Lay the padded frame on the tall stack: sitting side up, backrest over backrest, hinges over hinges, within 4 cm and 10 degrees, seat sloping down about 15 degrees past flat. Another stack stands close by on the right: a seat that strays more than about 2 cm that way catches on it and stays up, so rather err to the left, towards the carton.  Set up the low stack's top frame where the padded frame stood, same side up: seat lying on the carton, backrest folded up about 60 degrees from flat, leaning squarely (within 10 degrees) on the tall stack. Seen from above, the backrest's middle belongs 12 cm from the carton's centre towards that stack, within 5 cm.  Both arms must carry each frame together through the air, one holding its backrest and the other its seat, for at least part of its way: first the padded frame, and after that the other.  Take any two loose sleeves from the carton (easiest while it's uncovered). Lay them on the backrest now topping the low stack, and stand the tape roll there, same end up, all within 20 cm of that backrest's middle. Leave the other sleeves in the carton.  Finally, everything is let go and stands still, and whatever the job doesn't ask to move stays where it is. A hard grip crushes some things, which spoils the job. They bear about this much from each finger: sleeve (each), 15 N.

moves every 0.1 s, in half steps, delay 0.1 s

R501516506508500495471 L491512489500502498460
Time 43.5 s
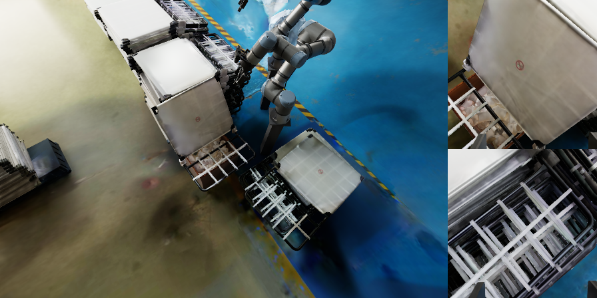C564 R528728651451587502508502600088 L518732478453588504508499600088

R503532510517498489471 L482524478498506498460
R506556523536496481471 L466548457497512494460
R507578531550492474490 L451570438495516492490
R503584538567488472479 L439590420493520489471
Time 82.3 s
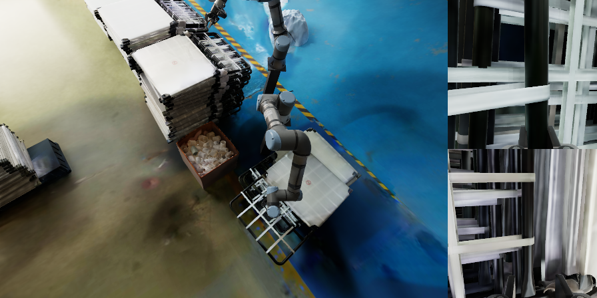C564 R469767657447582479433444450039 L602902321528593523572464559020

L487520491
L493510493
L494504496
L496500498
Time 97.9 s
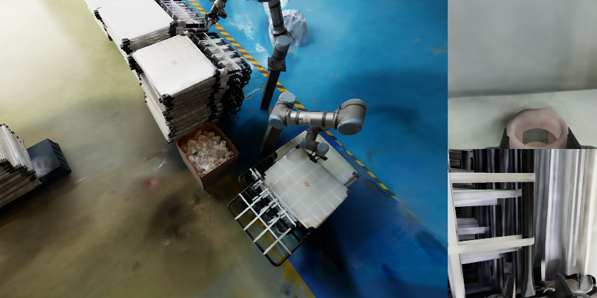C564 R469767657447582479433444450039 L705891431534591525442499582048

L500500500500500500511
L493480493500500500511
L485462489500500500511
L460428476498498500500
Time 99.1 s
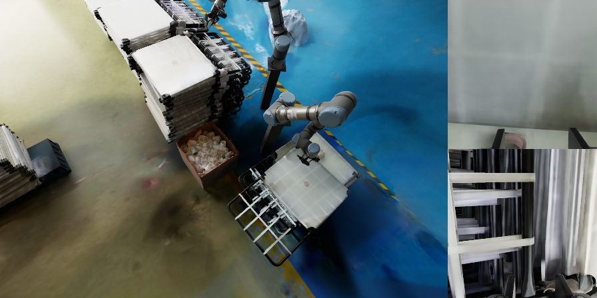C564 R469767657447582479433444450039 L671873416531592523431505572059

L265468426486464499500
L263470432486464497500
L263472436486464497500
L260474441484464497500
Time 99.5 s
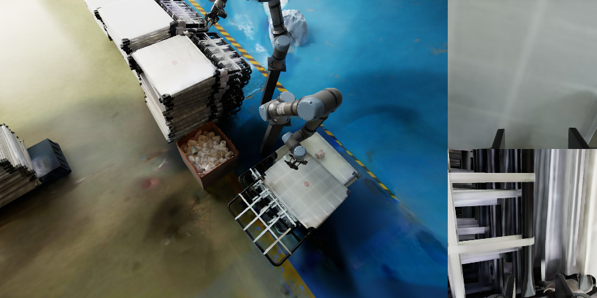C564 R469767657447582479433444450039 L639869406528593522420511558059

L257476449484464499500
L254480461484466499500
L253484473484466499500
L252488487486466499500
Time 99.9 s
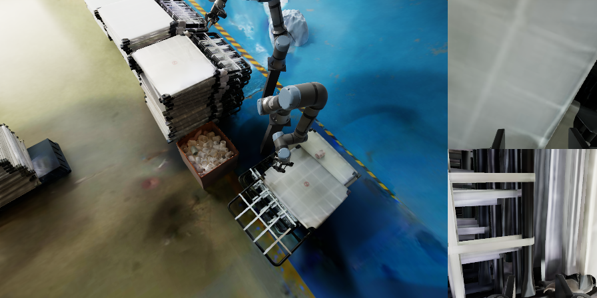C564 R469767657447582479433444450039 L610867401526595519412515545059

L251492497486466499500
L252496511486466499500
L251498521486468499500
L252502535488468499500
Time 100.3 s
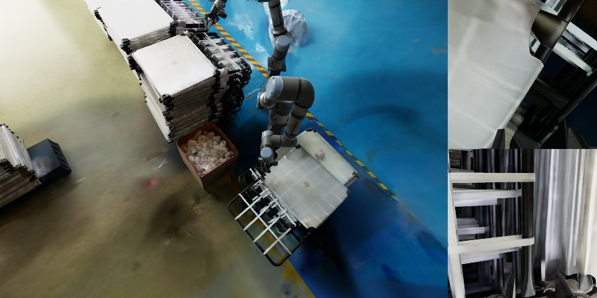C564 R469767657447582479433444450039 L580866400524596517407518531059

L255508547488470499500
L258512560488470499500
L261516570488472499500
L264520580488472499500
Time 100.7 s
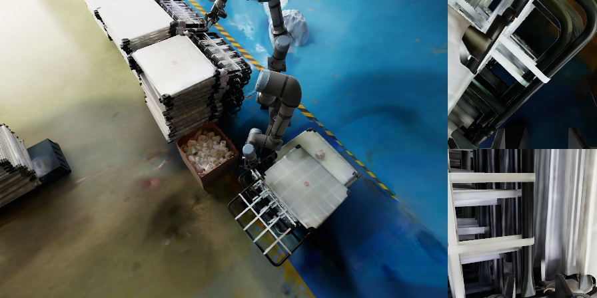C564 R469767657447582479433444450039 L554867405522596515404519520059

L266522588490474499500
L269524595490474499500
L271526597490474499500
L273526599490474499500
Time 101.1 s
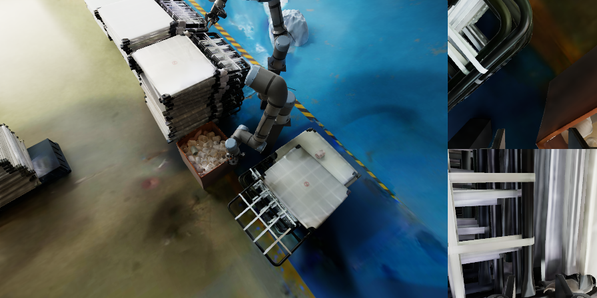C564 R469767657447582479433444450039 L523870417521597513402520507059

L273526601490474497500
L273528601490474497500
L273528601490474497500
L272528603490474499500
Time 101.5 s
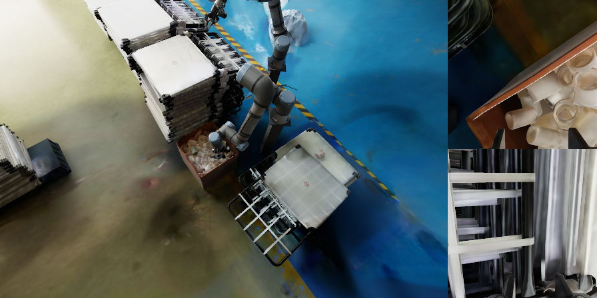C564 R469767657447582479433444450039 L499873426521597511402521497059

L274528603490476499500
L274526603490476499500
L275526601490476499500
L279542602490476499500
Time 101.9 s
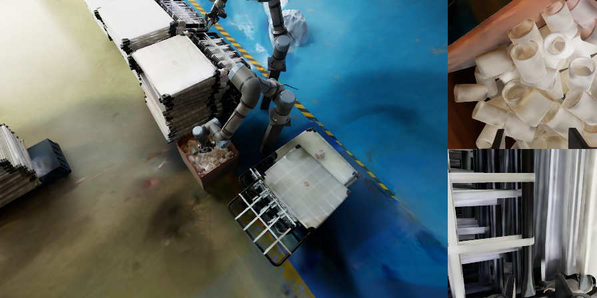C564 R469767657447582479433444450039 L471876438520598509403521485059

L285558600490476499500
L313600594492480499500
L340638589492482499500
L385666575496488498500
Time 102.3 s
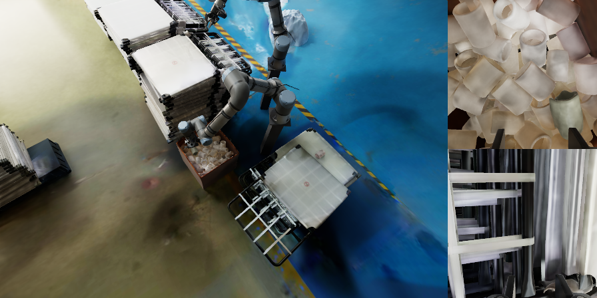C564 R469767657447582479433444450039 L446885449520598506405521476059

L422684562496492498500
L454666546
L473644534
L484598521
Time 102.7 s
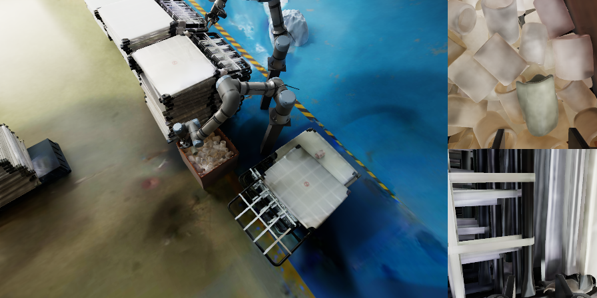C564 R469767657447582479433444450039 L437907456520598506406521472059

L493562513
L495534508
L498516504
L500508502
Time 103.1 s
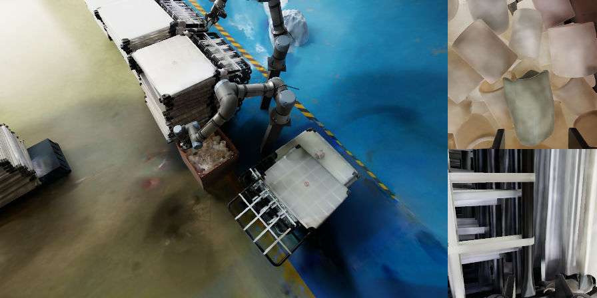C564 R469767657447582479433444450039 L436913457520598505406521472059

L500504502
hold
hold
hold
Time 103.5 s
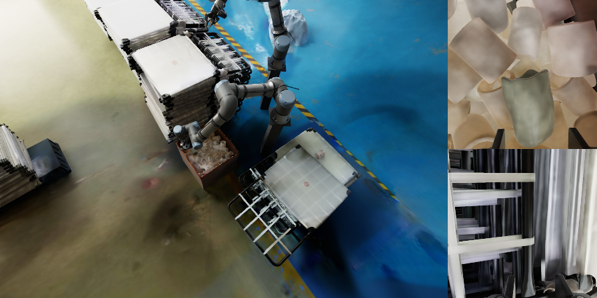C564 R469767657447582479433444450039 L436914458520598505406521472059

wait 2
L502506498
L504514498500498500500
L510528499500494500500
L514540497500492500500
L514548497502490500500
L516552497502492500500
L514548499502494500500
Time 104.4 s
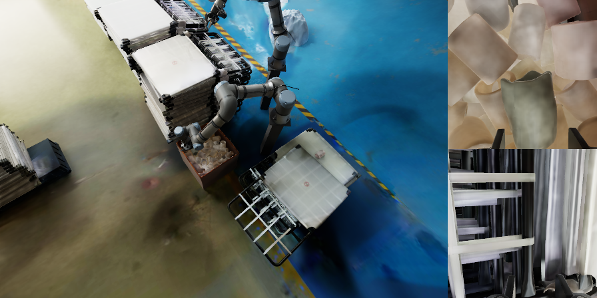C564 R469767657447582479433444450039 L437918458520598506407521469059

L510540499
L508532499
L506528499
L506524499
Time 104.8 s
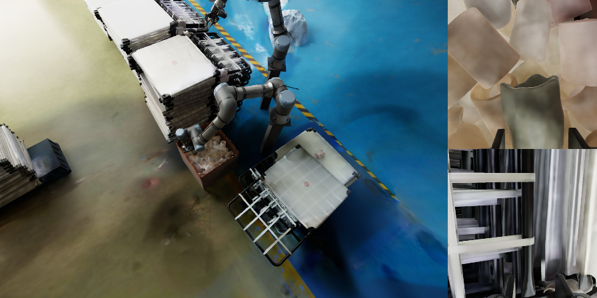C564 R469767657447582479433444450039 L439923458520598507408521468059

L506524499
L504518498
L502512498
L502506498
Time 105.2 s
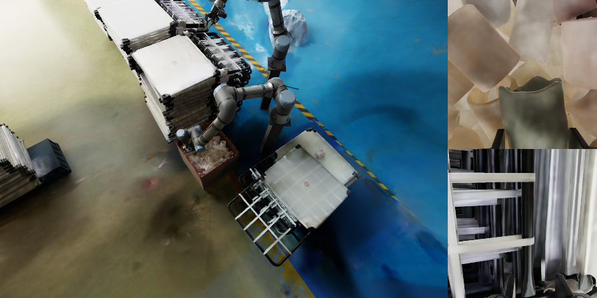C564 R469767657447582479433444450039 L439925458520598507408521468059

hold
hold
hold
L500500500500500500489
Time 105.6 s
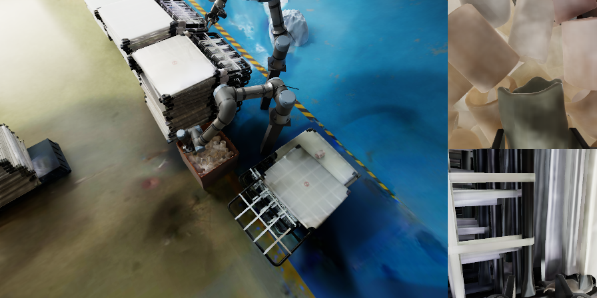C564 R469767657447582479433444450039 L439926458520598507408521468059

L500500500500500500489
L500500500500500500489
hold
hold
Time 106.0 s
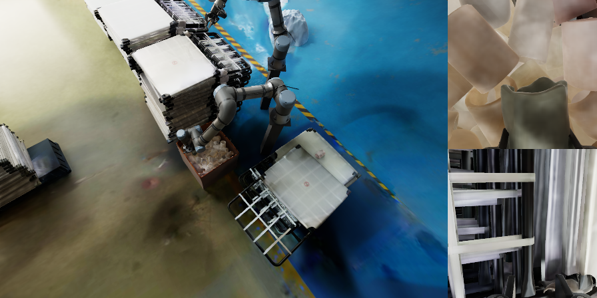C564 R469767657447582479433444450039 L439926458520598507408521468048

hold
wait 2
L500500500500500500506
L500500500500500500506
L500500500500500500506
